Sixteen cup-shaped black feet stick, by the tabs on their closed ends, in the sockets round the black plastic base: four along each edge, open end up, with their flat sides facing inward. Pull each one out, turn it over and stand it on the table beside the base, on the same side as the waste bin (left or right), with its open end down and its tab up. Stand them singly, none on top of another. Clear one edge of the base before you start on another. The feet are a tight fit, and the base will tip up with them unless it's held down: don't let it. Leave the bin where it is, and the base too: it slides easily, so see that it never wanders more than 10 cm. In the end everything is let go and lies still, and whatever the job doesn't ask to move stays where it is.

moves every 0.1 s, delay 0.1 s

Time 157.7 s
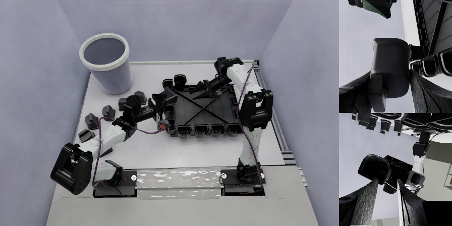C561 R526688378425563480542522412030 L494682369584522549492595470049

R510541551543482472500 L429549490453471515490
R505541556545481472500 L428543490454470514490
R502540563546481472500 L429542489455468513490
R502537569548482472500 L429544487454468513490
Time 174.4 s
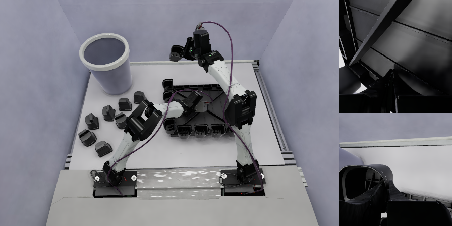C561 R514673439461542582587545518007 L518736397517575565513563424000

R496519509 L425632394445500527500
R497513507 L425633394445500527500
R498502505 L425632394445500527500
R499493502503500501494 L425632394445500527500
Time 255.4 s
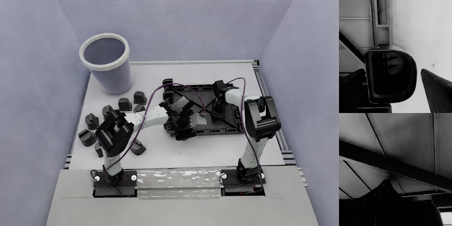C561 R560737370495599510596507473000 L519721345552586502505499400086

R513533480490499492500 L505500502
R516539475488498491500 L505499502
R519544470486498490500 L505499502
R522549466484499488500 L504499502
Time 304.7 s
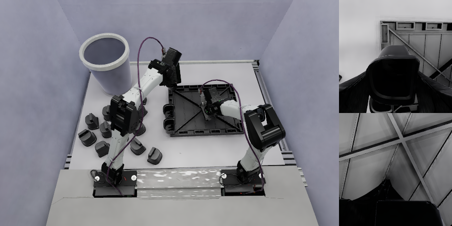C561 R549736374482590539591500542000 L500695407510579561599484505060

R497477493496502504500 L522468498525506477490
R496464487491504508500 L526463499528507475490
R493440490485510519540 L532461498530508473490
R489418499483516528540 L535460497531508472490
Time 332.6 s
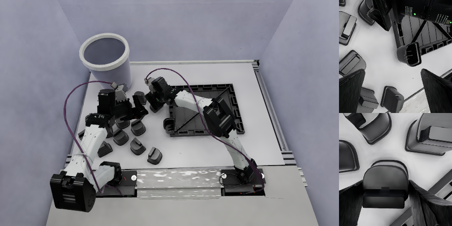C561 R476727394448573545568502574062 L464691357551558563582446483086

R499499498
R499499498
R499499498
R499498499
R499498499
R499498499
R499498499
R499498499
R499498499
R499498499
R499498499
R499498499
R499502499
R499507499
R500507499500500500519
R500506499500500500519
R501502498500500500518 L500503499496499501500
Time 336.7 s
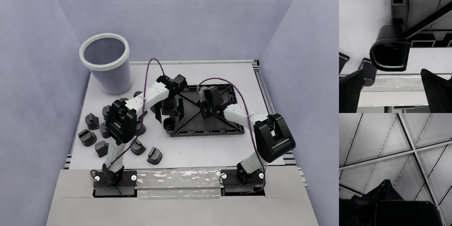C561 R542724375471581552588501547000 L499710355502600501600498506086

R503508498 L498501499
R501502500
R500499502
R500499502
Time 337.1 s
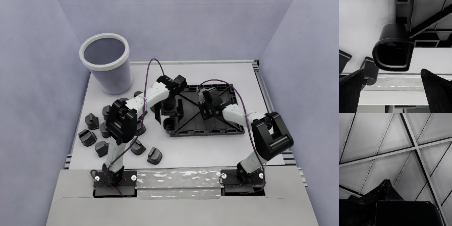C561 R543727374473582549588501547000 L498711354500600500600500506086

R501499501
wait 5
R499508501 L500508499
R499517502 L499516498
R499523502 L499524498
R500525500 L498528497
R501519499499500499500 L501527500
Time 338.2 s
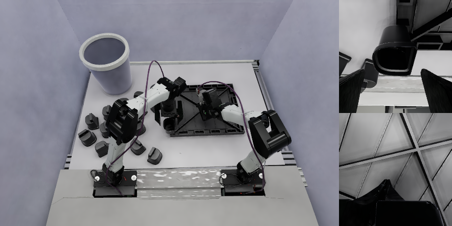C561 R543732374473583549588501547000 L497714354499600499600501506086

R500514499 L502527501
R502512495498500499500 L502520502
R505514490496500498500 L502514501
R507515486493500497500 L501507501
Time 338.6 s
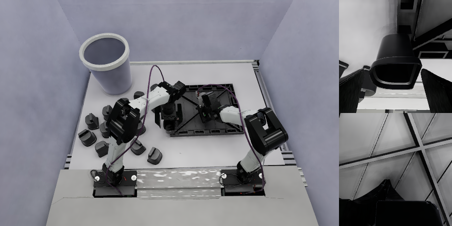C561 R543736374473583548588501547000 L497720354499600500600501506086

R509520482491500495500 L500504500
R511524477489500494500 L499504499499500500460
R514528472487500493500 L499503498499500500460
R517533465483500492500 L499503498499500500460
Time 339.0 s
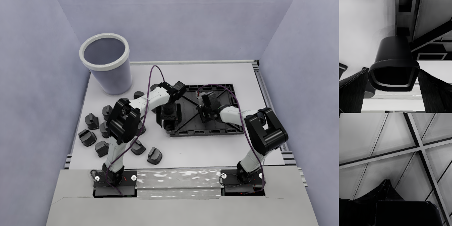C561 R543736374473583548588501547000 L498721354500600500600500506067

R521539458480500490500 L499503498499500500460
R529549442474500487500 L499502499499500500460
R537558426467500483500 L499502499499500500460
R548568404458500479500 L501496499500500498490
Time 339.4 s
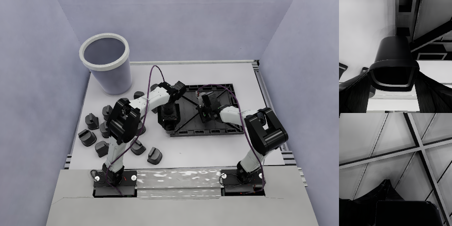C561 R543736374473583548588501547000 L498721354500600500600500506061

R559577382449500474500 L503491498500501496490
R557571386451500475500 L506483498501501494490
R556570387451500476500 L508476498501501492490
R556569387451500476500 L508468498502500492490
R556569387451500476500 L510460498502501490490
R556569387451500476500 L510452499503501490490
R556569387451500476500 L510444498503501490490
R556569387451500476500 L510444498503500490490
R557569387451500476500 L509449498503500489490
R557569387451500476500 L509456497503501489490
R556569387451500476500 L504469496502500492490
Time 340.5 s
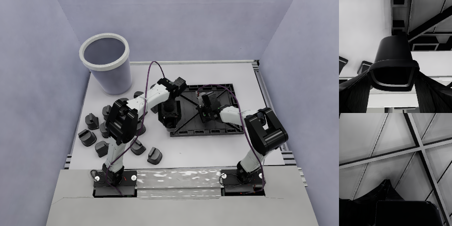C561 R543736374473583549588501547000 L499714354502600501600498506061

R556570387451500476500 L502479497501500495490
R556569387451500475500 L502483498501500496490
R556569387451500476500 L502484500502500496490
R557569387451500476500 L502486501502500497490
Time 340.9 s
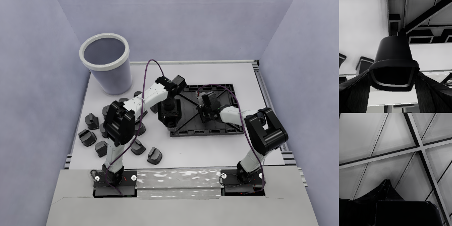C561 R543736374473583549588501547000 L500709353506600501600494506061

R556569387451500476500 L501491501502500498490
R556570387451500476500 L501497501
R556569387451500476500 L500502500
R556569387451500476500 L500504500
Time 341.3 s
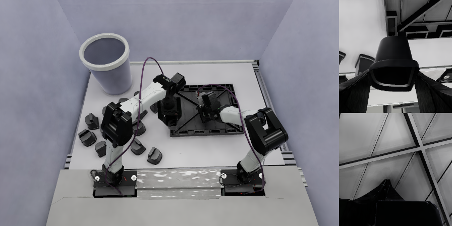C561 R543736374473583549588501547000 L500705353509600503599491506061

R556569387451500476500 L500504500
R556569387451500476500 L500504501
R557569387451500476500 L499504501
R556569387451500476500 L499503501
R557569387451500475500 L500503500
R557570387451500476500 L500503500
R557569387451500476500 L500503500
R556569387451500476500 L499503501
R556569387451500476500 L500503500
R557569387451500476500 L500503500
R557569387451501475500 L500503500
R556570387451500475500 L500503500
R557569387451500476500 L500503500
R546560409460500480500 L500500501500501500490
R534551431469500485500 L500497502501501500490
R524538451478500489500 L504488508510503495490
R514525471487500493500 L507479514520506490490
R508508484493500496500 L505468514531509485490
R501491498500500500500 L502455511540512481490
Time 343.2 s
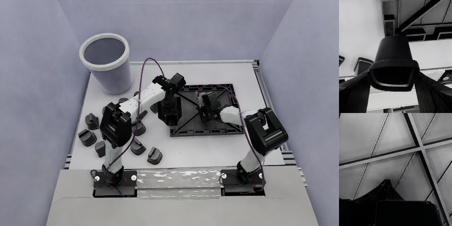C561 R543736374473583549588501547000 L500706354512599508599488503061

R499477491497501503500 L503447510546513478490
R498462484495502507500 L505446513549514477490
R489437477494504519500 L507450516549513477490
R478415476494507532500 L508453518549513478490
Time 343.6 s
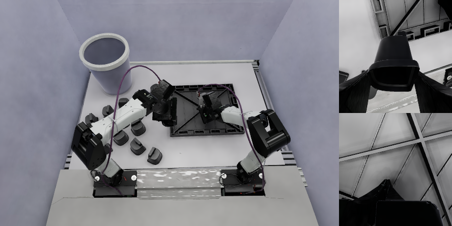C561 R544733371473584546589503546000 L498695351532586539595472484061

R467406472491508542540 L509451517549512477490
R461407467487507547540 L510446516550512476490
R457413463481504549540 L510441514551512475490
R455416462476501550540 L510437512551512475490
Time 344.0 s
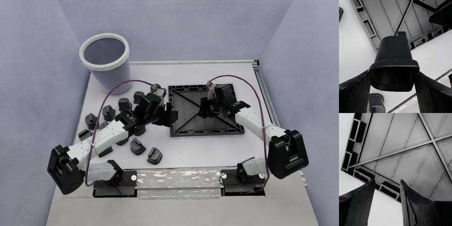C561 R539709368452573549587530540038 L496691351549563560587467464061

R454415464473497551540 L510435509550512475490
R454412466472493551529 L509433506549512475490
R454414471471488548509 L508436502547512476490
R453413476472485546500 L505439501544510477490
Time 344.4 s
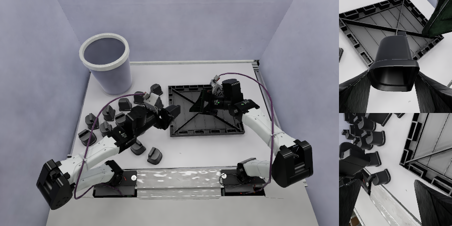C561 R526687359422552535561576523084 L497683352566523571575472440061

R454428484476484538500 L503447500537508481490
R456447489479483530500 L502454499531506485490
R465467491484486519500 L501459499523504488490
R472476490489488513500 L501467499517503492490
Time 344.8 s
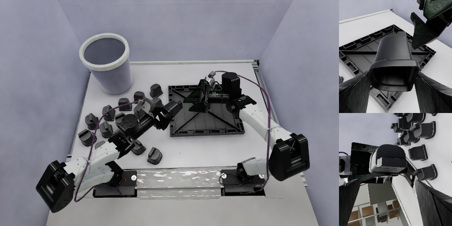C561 R515673357406529519531595506085 L498677352572496569567480429061

R481478491496491509500 L500473500512502494490
R485479492499494507500 L499478500510501495490
R482483494500495505500 L499482500508501496490
R479486495501495504500 L499485500507500496490
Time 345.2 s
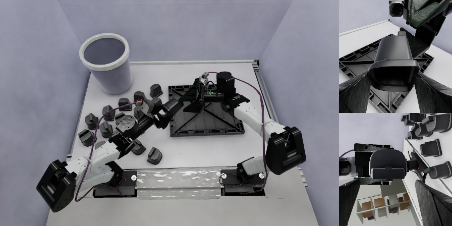C561 R510671357404524512525597501085 L498672352573488567565483426061

R476489496501496503500 L499490500505500497490
R476491499501497503500 L499495500503500498490
R478490500
R481489501
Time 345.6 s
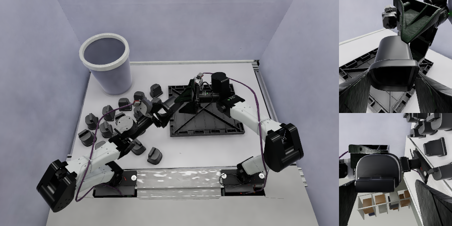C561 R505672355403523509523597501085 L498669352573482566564485425061

R486488501
R490488500
R492488500
R493488499
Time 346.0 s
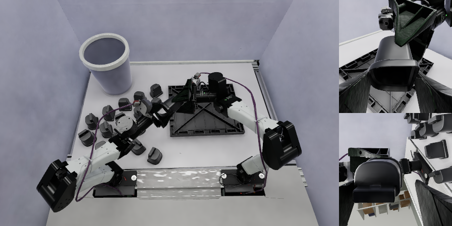C561 R503672356403523509523597501085 L498669352573482566564486425061

R493488498
R493488498
R494490498
R496494499
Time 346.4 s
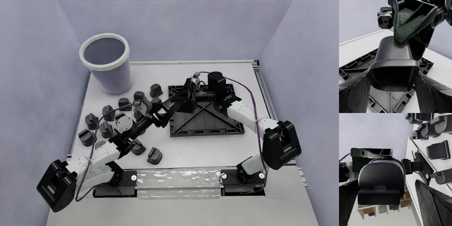C561 R502670356403522509522598502085 L498669352573482566564486425061

R499498500
hold
hold
hold
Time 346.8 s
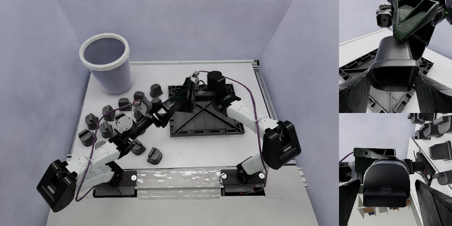C561 R501669356403521508521598502085 L498669352573482566564486425061

hold
R500500500500500500460
R499500501500500499460
R500500500500500499460
R501500500500500500460
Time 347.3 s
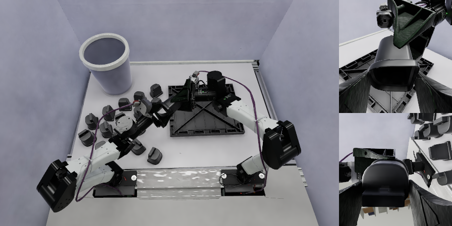C561 R501669356403521509521598502063 L498669352573482566564486425061

R501500499500500500460 L501502499
R501500499500500500460 L501502499
L501502499499500501526
L500502499499500501526
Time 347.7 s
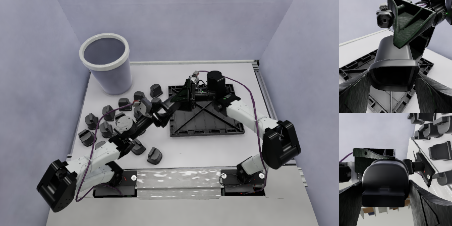C561 R501669356403521509521598502063 L498669353573482566564486425061

R503500500 L497505497498500502525
R505500500499498499490 L495506494498500502500
R511507509506500496490 L485508486498501502500
R515513516512502492490 L477513478498501502500
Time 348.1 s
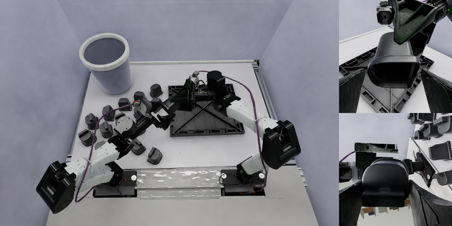C561 R501669356403521509521598502063 L498670352573484566565485425086

R510535520523504484490 L472512475499501501500
R502556522531505477490 L472509477500500500500
R490574518536502470490 L482507486
R481584515538500465490 L490508492498500501500
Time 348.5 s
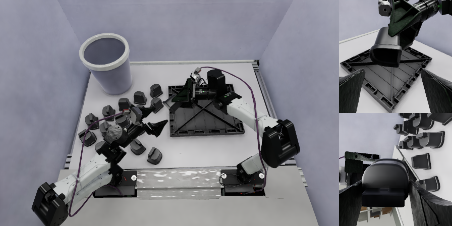C561 R503674361405527516530594518063 L489670345573481566565486425086

R475587512539495460490 L498509498497501501500
R475584515540493458490 L500511500497501502500
R475575520540490457490 L500507500
R474565524541488457490 L500505501
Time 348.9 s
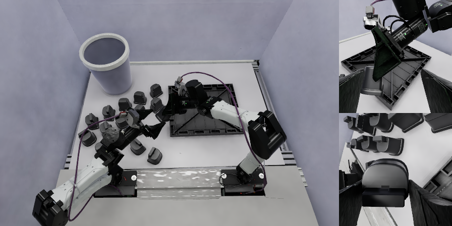C561 R493698362416550523554568549063 L487670342573481566564486425086

R472553524539486460490 L500504501
R470546521536485463490 L499504501
R482540516526489472490 L499503501
R493537511518493480490
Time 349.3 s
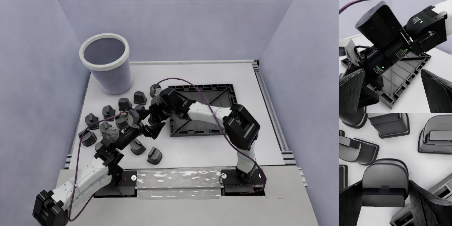C561 R477717366434567533560520578063 L487671343573482566564486425086

R507529508510497487490
R509520506506499492490
R508511506504500495490
R507506505503500497490
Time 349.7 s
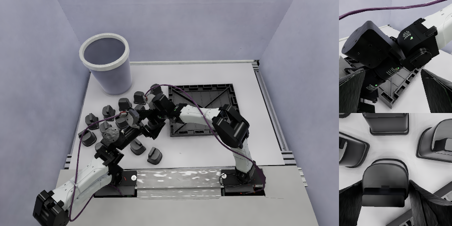C561 R476725367440571536557506582063 L487672343573482565564486424086

R507507504502500497490
R506507504502500497490
R506507503
R506507503
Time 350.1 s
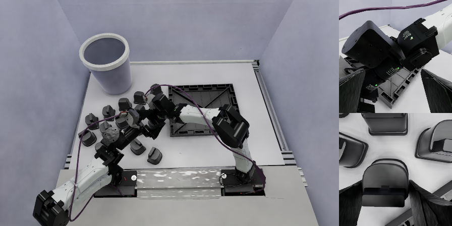C561 R476725367440571537557505582063 L487672343573482565564486424086

R505506503
R504506501
R503505500
R503504499
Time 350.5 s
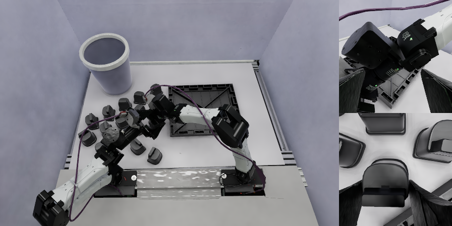C561 R477726368441571538556502583063 L487672343573482565564486424086

R502503499
R501502499
hold
hold
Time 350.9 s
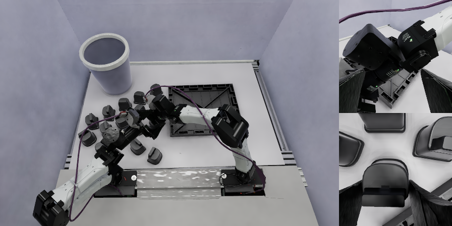C561 R477727367442572538556502583063 L487672343573482565564486424086

R500505500
R500510500
R500509499499500500519
R500506499499500500519
R502499498499500500518 L499501500499498500500
R505497496498500499500 L499502501498496501500
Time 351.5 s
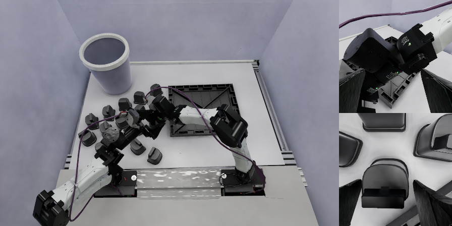C561 R477729367442572538556502583080 L487672343573482565564486424086

R509482493 L502503494497494502500
R513466490 L504502487496493502500
R524442495500502502500 L520505470494500505500
R531417501503504508500 L532508460492506508500
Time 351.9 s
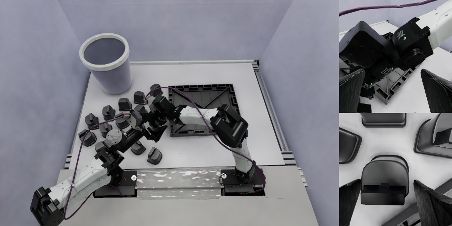C561 R478729367443574537556502583080 L489674340573485566564484425086

R545408518506508514500 L540523466490511513500
R556414532507511517500 L542538478488513518500
R556440540505513516500 L529545501489507519500
R547461542504513515500 L521542508491505516500
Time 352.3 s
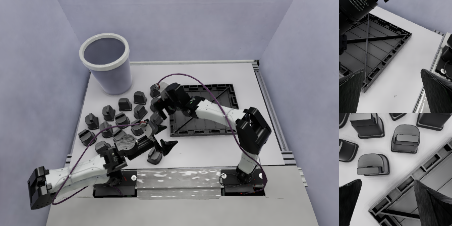C561 R492703374439563549564503576080 L503685327584505555555483418086

R526479529503508511505 L512517506495504507500
R511487517501503509505 L509494505499502500500
R499485505501500507500 L508480502502502495500
R495485500501499507500 L508477501503502495500
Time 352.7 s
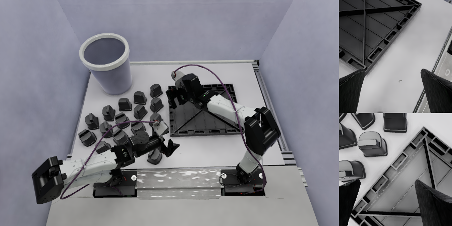C561 R503700386442558558573505568085 L504699329582524552556484419086

R494487497500498506500 L508478501503502495500
R495488497500498505500 L507478502503502495500
R495490496499498505500 L507479502503501495500
R496490496499499504500 L507479502503501495500
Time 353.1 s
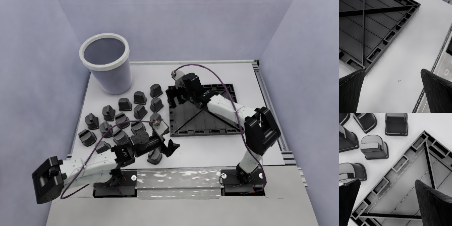C561 R503699386441556558572506569085 L505699329582524551556484418086

R496490496499499504500 L506481501502501495500
R498491497500500503500 L504487500502501496500
R498491498 L502494500
R499491499 L501497500
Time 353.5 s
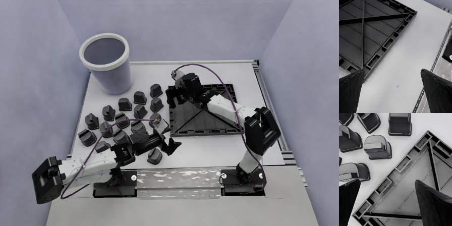C561 R502699385439556556572509569085 L506694329584520551554483418086

R500493500
R500495501
R500498501
hold
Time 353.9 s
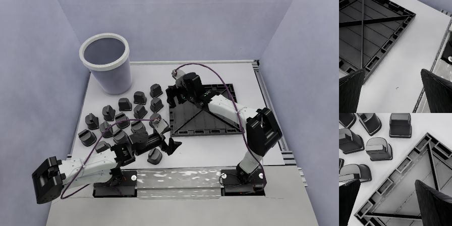C561 R502697385438554557572509569085 L507693329584518551554483417086

L499502500
L499502500
L499502500
L499502500
L499502500
L499502500
L499502500
L499502500
L499502500
L500502499
L500502499
L500502499
L500502499
L500502499
L500502499
L499502500
L499502500
L499502500
hold
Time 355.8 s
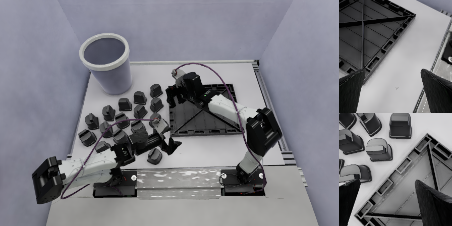C561 R502696385438554557572509569085 L507693330584518551554483418086

L499502500
hold
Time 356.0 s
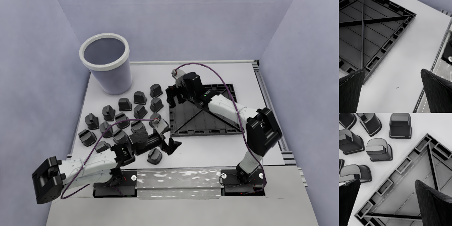C561 R502696385438554557572509569085 L507693330584518551554483418086

done
